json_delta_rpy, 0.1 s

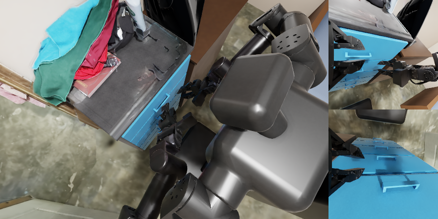R 289 -166 -206, 51 31 -80, 84 0 53, 29. L 272 -15 -48, 45 -62 -64, -82 0 -58, 30. Camera 135 201 835, 16 -21 -96, -79 -61 0

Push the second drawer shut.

{}
